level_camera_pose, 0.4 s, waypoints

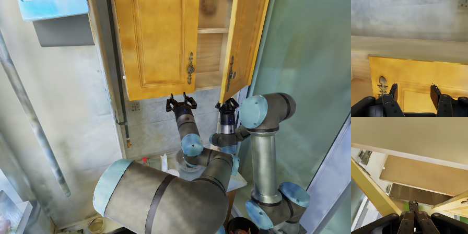R 270 323 851, -5 -88 47, -100 0 -10, 1. L 13 307 768, -17 -27 95, -99 3 -17, 57. Camera 1055, 0 49 87, 100 0 0
R568581463495412547400500490001 L503577442483473595401503483057

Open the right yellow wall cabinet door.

R574581459496411546400500490000 L505575443484469594401502484056
